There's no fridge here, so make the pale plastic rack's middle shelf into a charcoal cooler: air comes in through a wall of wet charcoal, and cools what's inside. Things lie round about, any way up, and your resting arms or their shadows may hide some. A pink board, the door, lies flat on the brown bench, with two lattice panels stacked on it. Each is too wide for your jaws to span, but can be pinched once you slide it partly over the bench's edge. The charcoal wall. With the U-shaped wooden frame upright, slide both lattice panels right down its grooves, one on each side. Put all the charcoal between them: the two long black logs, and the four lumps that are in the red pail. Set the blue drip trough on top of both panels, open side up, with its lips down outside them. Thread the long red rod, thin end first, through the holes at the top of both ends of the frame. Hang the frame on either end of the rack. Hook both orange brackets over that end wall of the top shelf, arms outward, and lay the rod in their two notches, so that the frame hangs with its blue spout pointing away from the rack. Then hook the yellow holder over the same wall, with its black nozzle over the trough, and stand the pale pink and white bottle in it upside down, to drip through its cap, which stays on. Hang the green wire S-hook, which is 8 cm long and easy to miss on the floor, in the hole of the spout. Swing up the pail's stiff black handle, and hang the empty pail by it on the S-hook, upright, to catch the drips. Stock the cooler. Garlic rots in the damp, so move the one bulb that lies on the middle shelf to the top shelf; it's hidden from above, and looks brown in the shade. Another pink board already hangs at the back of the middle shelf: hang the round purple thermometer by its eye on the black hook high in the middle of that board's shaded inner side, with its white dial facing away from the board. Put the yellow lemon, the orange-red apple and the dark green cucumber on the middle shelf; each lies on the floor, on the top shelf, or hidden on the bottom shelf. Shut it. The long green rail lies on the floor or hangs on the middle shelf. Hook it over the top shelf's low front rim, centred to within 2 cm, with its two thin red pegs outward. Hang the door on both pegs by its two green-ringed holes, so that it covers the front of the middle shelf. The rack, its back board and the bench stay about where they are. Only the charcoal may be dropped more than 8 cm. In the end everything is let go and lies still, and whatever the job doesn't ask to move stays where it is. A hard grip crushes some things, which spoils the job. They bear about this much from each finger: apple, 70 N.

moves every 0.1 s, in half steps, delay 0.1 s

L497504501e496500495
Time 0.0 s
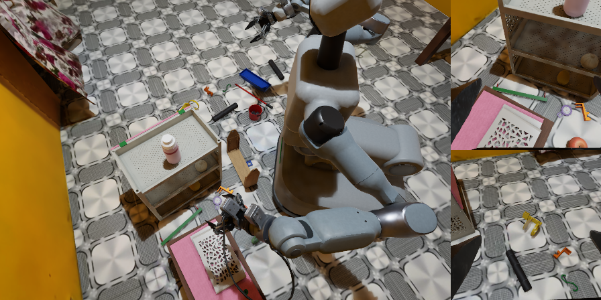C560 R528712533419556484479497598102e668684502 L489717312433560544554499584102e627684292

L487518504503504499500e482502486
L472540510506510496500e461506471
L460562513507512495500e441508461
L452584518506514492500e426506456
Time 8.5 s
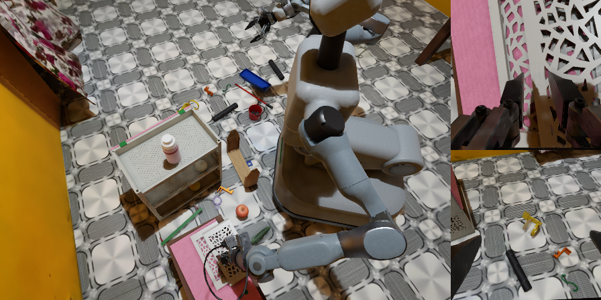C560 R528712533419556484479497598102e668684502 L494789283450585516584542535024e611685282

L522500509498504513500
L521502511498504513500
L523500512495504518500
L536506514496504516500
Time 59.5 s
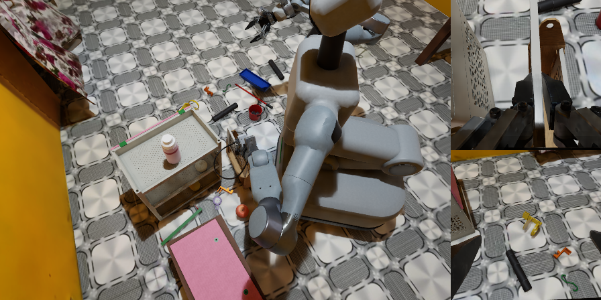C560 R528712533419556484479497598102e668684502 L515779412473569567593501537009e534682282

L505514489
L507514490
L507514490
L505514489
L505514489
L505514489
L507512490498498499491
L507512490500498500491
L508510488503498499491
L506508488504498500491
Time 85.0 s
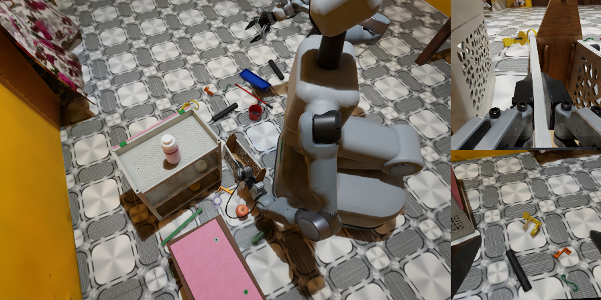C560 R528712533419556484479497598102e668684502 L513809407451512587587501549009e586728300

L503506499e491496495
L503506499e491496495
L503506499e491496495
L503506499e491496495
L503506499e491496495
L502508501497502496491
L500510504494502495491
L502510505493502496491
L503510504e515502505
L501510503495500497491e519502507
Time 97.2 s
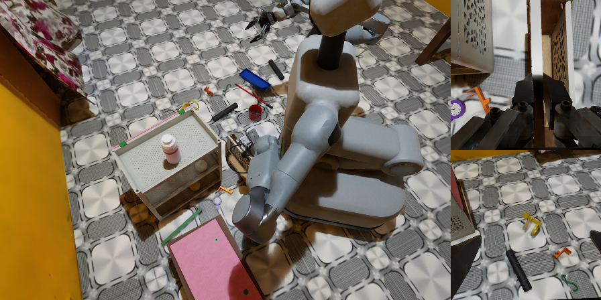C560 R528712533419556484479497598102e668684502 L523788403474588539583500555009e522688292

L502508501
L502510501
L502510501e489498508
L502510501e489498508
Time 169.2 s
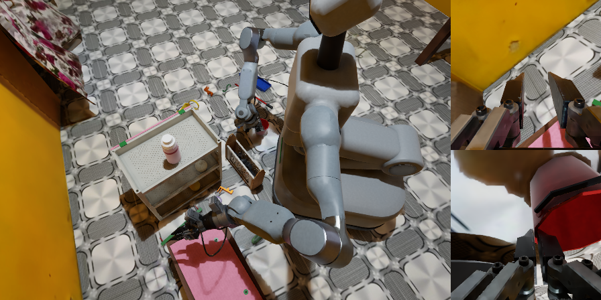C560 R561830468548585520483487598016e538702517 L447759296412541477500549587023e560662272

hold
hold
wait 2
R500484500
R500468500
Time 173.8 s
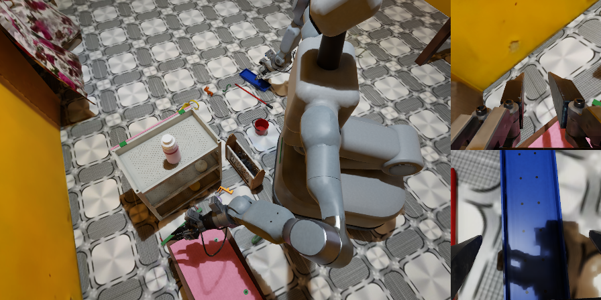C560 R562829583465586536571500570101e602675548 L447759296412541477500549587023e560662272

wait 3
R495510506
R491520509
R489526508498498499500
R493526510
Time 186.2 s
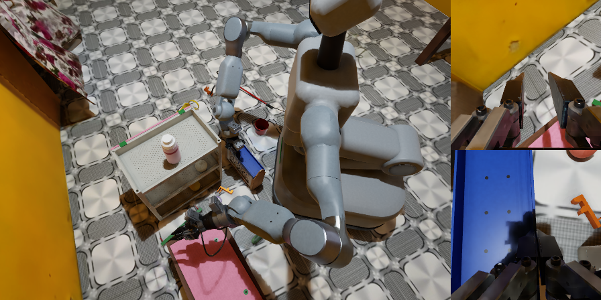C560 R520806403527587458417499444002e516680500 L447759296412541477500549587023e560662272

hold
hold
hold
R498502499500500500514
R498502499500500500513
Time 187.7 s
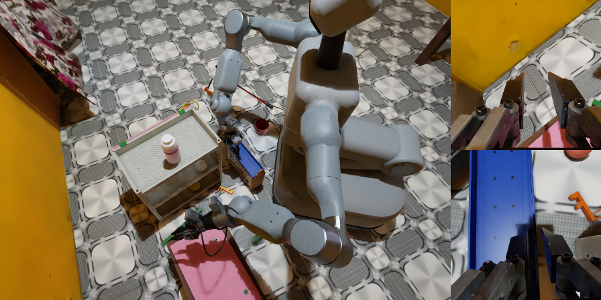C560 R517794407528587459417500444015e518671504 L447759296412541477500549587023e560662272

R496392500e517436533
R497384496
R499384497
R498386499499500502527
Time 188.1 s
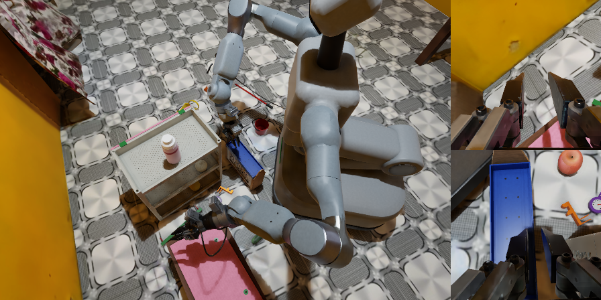C560 R517772407528587459417501445015e521659510 L447759296412541477500549587023e560662272

R498386499499500502527
R496432498499498502518
R496478498499498502505
hold
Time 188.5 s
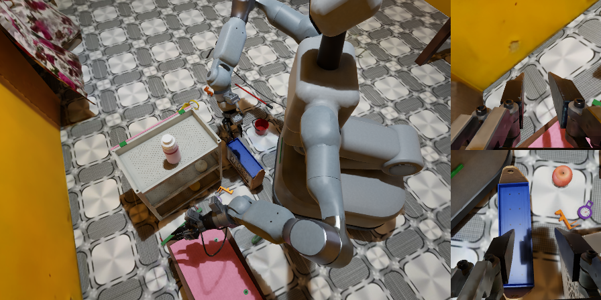C560 R516757407528587458417500444041e524650513 L447759296412541477500549587023e560662272

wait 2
R495508509501502503500e504500505
R482534536505506507500e509504513
R467568573512508513500e516510522
R460600610517512515500e522516531
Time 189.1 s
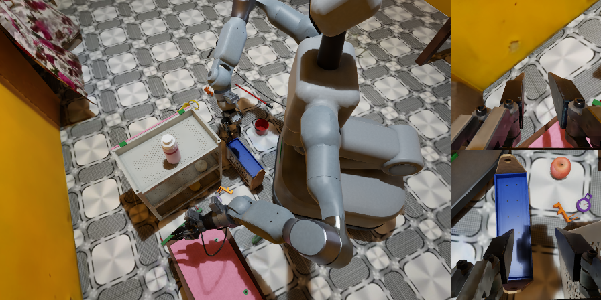C560 R512764414521590461416497446042e526651516 L447759296412541477500549587023e560662272

R461622646520514517500e529522540
R471638680526512520500e535524545
R494644706528510519500e543526549
R526642722529504517500e549528550
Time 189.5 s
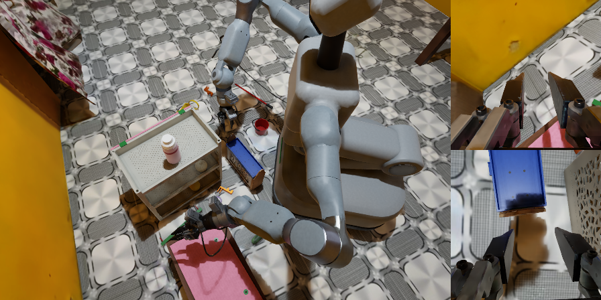C560 R505791449504597476413491451042e533655524 L447759296412541477500549587023e560662272

R560634730531500514500e555528551
R596622724529494510500e559528548
R627608709524488506500e561526547
R656590687520484501500e563524543
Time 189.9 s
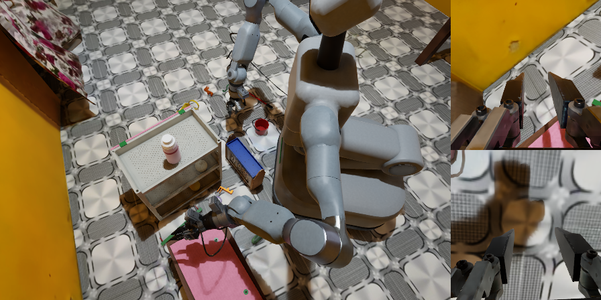C560 R520816494493600496417492444042e545660534 L447759296412541477500549587023e560662272

R676572657513482497500e563520539
R689554628508482493500e561518534
R687538600505482491500e555516528
R673524570501484489500e549512523
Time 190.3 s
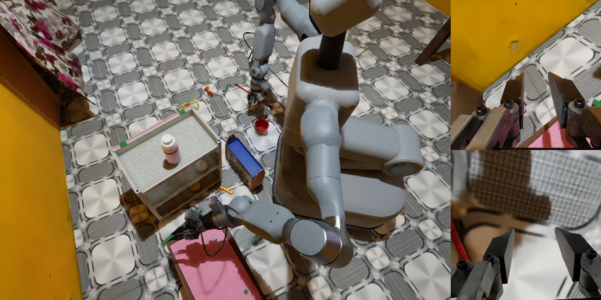C560 R555827520495600501427497432042e557664541 L447759296412541477500549587023e560662272

R649512547498486490500e541508516
R613504529497490492500e532506512
R570502518498496495500e519504507
R526500506e507502504
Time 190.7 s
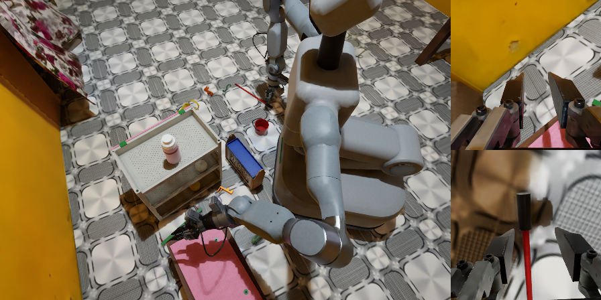C560 R579829527501600499432500427042e563665544 L447759296412541477500549587023e560662272

R504500502
hold
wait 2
R499512502
R500524500
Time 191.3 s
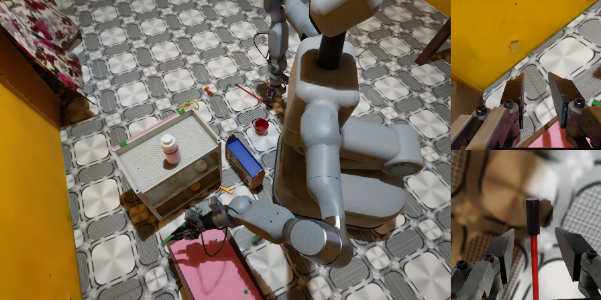C560 R579830527501600499432500427042e564667544 L447759296412541477500549587023e560662272

R500530500
R498532499e511530501
R498524499e514522503
R502522501
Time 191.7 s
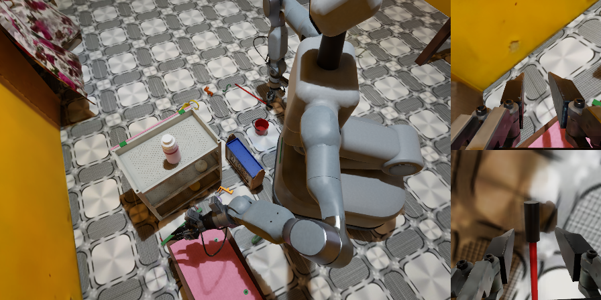C560 R579835527501600499432500427042e564672543 L447759296412541477500549587023e560662272

R502526501
R500530500
R498526499
R498526499
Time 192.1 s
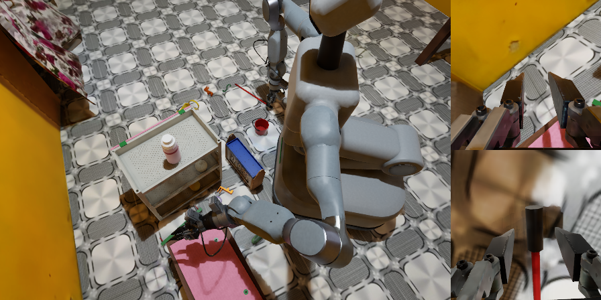C560 R580840527501600499432500427042e564677543 L447759296412541477500549587023e560662272

R499528502
R499520502
R500508500
hold
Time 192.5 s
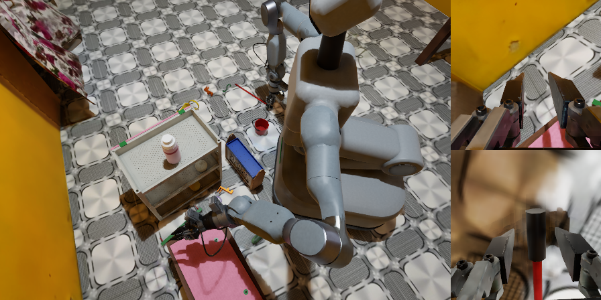C560 R580844527501600499432500427042e563680542 L447759296412541477500549587023e560662272

R498502499500500500460
R498502499500500500460
R498500499500500500470
R498500499500500500483
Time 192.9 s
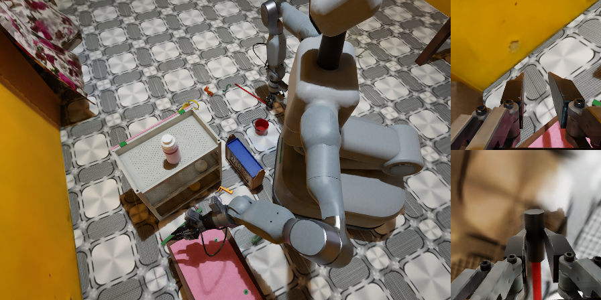C560 R580844527501600499432500427018e563679542 L447759296412541477500549587023e560662272

R498500499500500500483
R498500499500500500483
R498482499
R498466499
R500442500
R501426498
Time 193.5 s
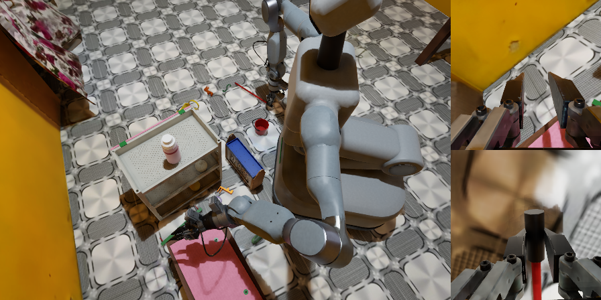C560 R580837527502600499432500426018e564675543 L447759296412541477500549587023e560662272

R497452496
R496484494
hold
hold
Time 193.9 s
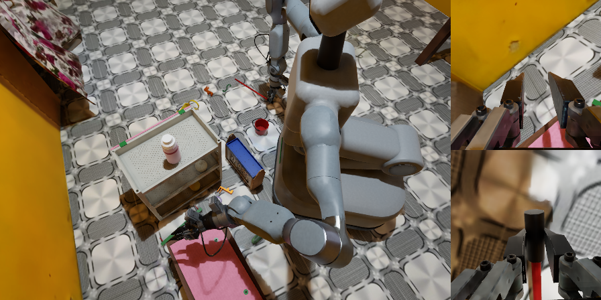C560 R579831527501600499432500427018e567667545 L447759296412541477500549587023e560662272

hold
hold
R500480500
R500460500
R498442499
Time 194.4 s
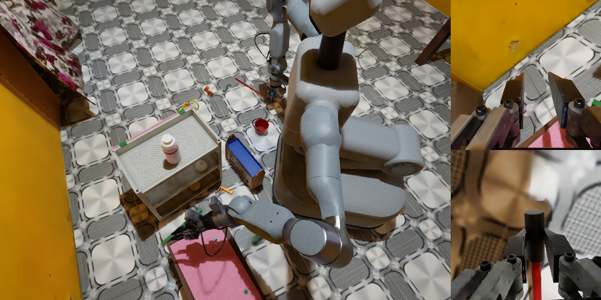C560 R580828527502600499432500427018e569664545 L447759296412541477500549587023e560662272

R498430499e553428511
R496456498e545454509
R494486495
R496498498
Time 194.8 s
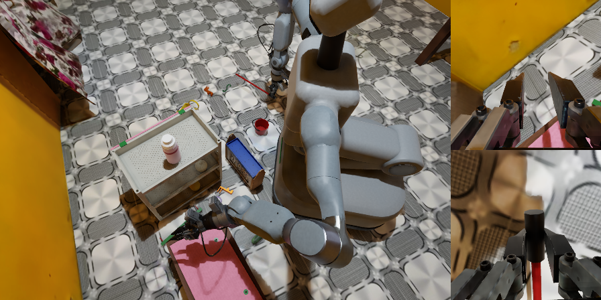C560 R579819527501600499432500427018e575655547 L447759296412541477500549587023e560662272

hold
hold
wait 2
R495500504500496500490e496500498
R484500514503490504490e490498497
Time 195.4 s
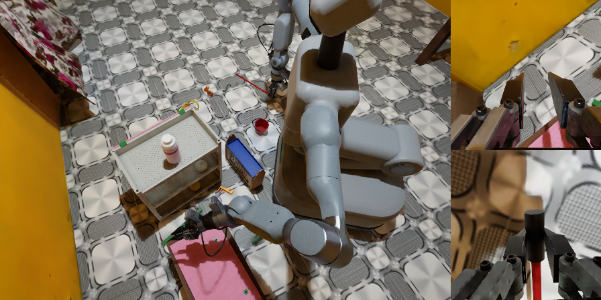C560 R579819527501600499433500426018e574655546 L447759296412541477500549587023e560662272

R465498529506482505490e480496494
R446498540509472509490e469492491
R427494550511462510490e459490488
R410492553512454513490e452488484
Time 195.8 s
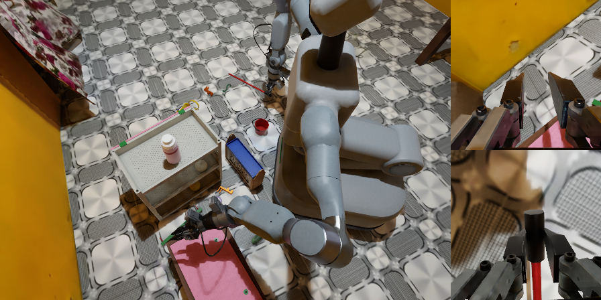C560 R570818533496600504449501414018e569654545 L447759296412541477500549587023e560662272

R394488554515448514490e447488480
R378484550517442515490e442486477
R365480544515436514490e439484471
R355474534514432516490e434484466
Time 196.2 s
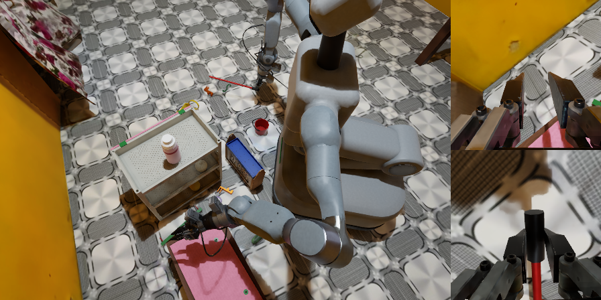C560 R547815543483598509489507401018e557651540 L447759296412541477500549587023e560662272

R346470520516428517490e431484460
R346468502517424515490e431484456
R345466486516420513490e431484451
R351464471516420513490e432484448
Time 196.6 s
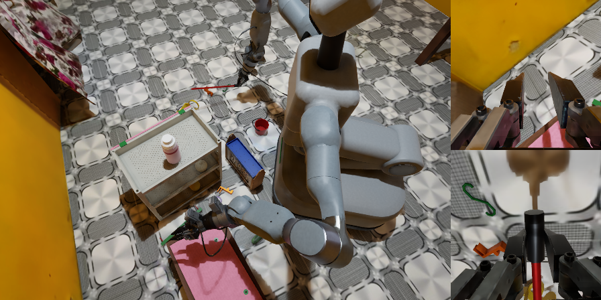C560 R516809543468595505543519412018e544647531 L447759296412541477500549587023e560662272

R355464458517420511490e435484442
R368466446516420508490e439486440
R379466438514420507490e442486437
R394470435516422504490e447486437
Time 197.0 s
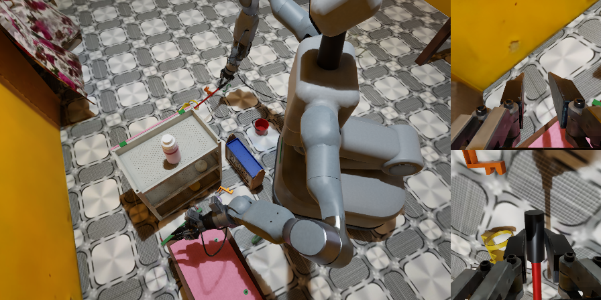C560 R487802530463593492587531461018e530644518 L447759296412541477500549587023e560662272

R408474435517424502490e450488434
R417474433517428502490e457490435
R431478438515434501490e462490438
R441482440514440498490e467492442
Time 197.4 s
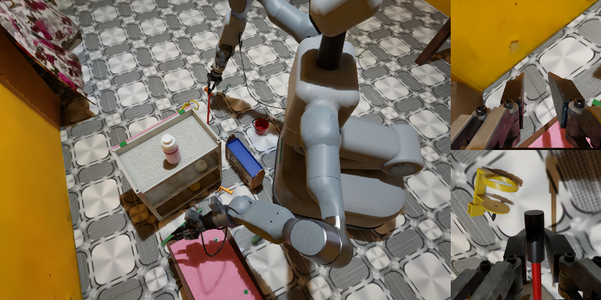C560 R474798518469594485594533507018e522642507 L447759296412541477500549587023e560662272

R449484451516446499490e472494445
R457486456514452498490e475494451
R465488464512460499490e481496459
R472490472509468500490e486498466
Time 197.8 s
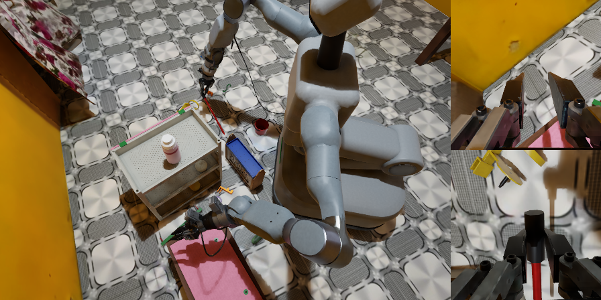C560 R466795509476596485586528543018e517641497 L447759296412541477500549587023e560662272

R479492480507478499490e490498475
R485494490504488500490e494498486
R490496497502494501490e498500495
R494498499
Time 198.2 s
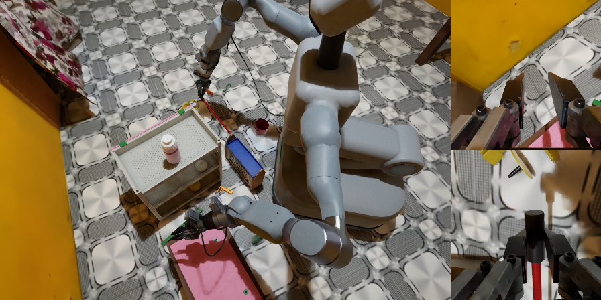C560 R464794506478597486581526553018e515641493 L447759296412541477500549587023e560662272

R494500499
R495500497
R496500498
hold
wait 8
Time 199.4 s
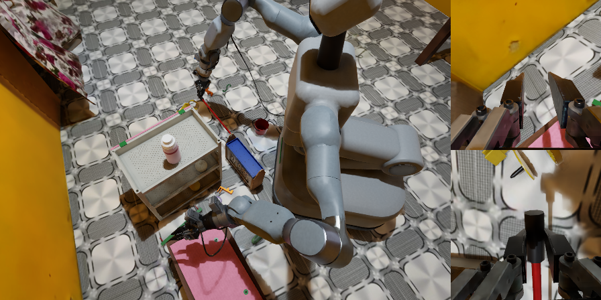C560 R464794506478596486581526553018e515641493 L447759296412541477500549587023e561661272

L500470500
L500440500
L496408503
L496394507
L495386506
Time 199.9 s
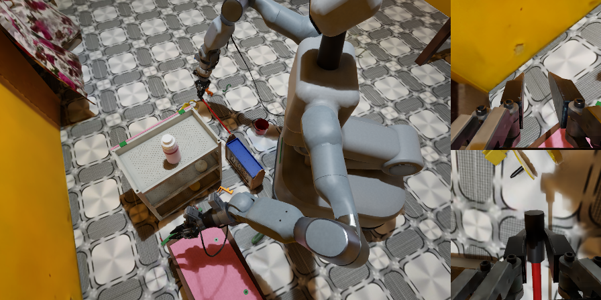C560 R464794506478596486581526553018e515641493 L448744295413542476500550587023e571656271

L494384508
L495384506
L496384507
L496428507
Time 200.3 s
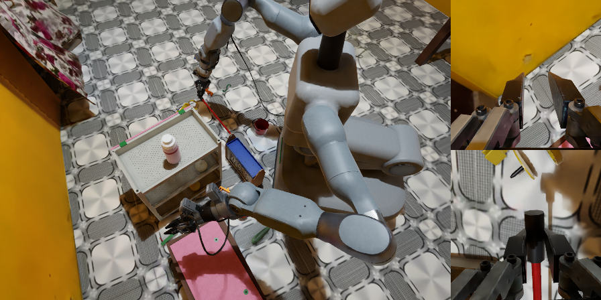C560 R464794506478596486581526553018e515641493 L448723295413542476500549587023e583652272

L495470506
L498498504
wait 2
L500502504e500500500
L502516510505504498500e500500500
L503536520510508494500e498500499
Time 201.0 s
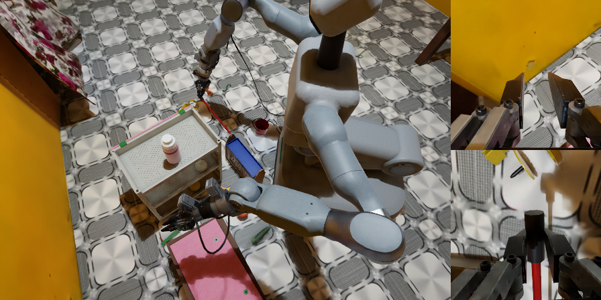C560 R464794506478596486581526553018e515641493 L447720297412542479501548588023e586652272

L507556522514508489500e494500499
L510570528519510485500e489500499
L517582538523514482500e489500499
L521588542527514482500e487502498
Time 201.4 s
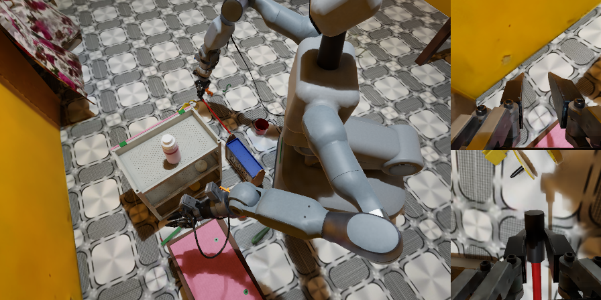C560 R464794506478596486581526553018e515641493 L449732304415552493513534593023e584652272

L529592549530516481500e485502499
L535590554531518480500e483502498
L543588556532518481500e483502498
L549580559536520482500e481504497
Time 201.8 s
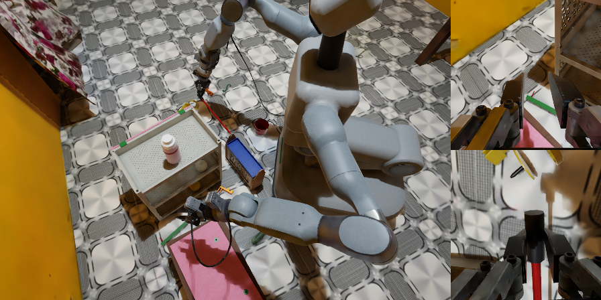C560 R464794506478596486581526553018e515641493 L456749318423561518529509595023e582652272

L559574557536520482500e483504498
L561562552535518484500e481504497
L568552552537520485500e480504499
L571540545536520487500e480504499
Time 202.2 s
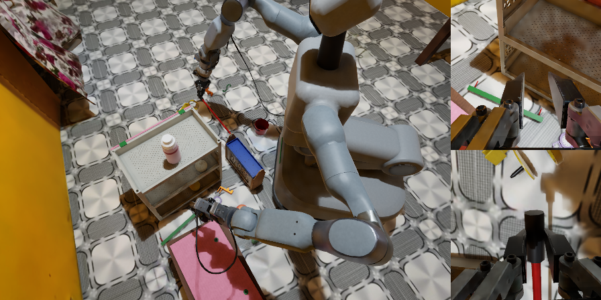C560 R464794506478596486581526553018e515641493 L468760332435559548544478587023e578653271

L576530536532520490500e480504499
L578522531531520491500e480504499
L580514523530520493500e480506499
L582508515530518495500e480506499
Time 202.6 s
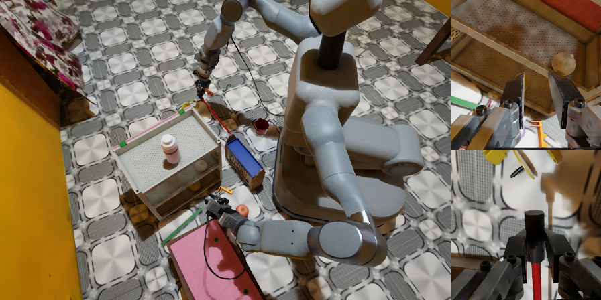C560 R464794506478596486581526553018e515641493 L484763341447546571555455570023e574654271

L583502509527518496500e482506500
L586500503524520497500e482506500
L582496497521518497500e484506501
L581496494519516498500e487506500
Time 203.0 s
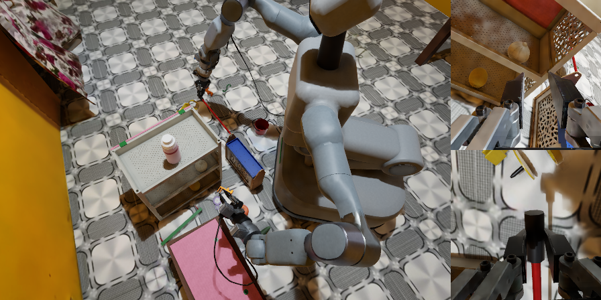C560 R464794506478596486581526553018e515641493 L500760344459531586564442551023e571656271

L578494493516516499500e487504500
L573492490513516500500e487504500
L565492488511514501500e488504501
L557496489509512500500e491504500
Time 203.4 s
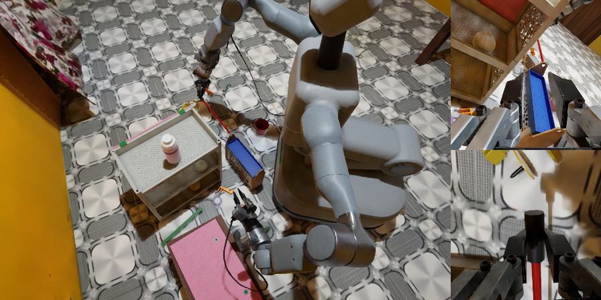C560 R464794506478596486581526553018e515641493 L515757343469520593570438536023e568656271

L547498491507510499500e493504501
L533498492504506500500e496502500
L519500494e497500501
L508502497e497500501
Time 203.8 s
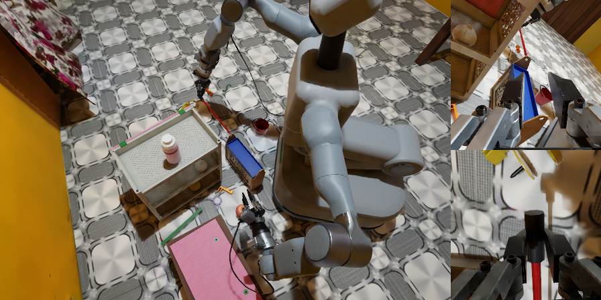C560 R464794506478596486581526553018e515641493 L522756342474516595571437530023e567657271

L504502497
hold
hold
hold
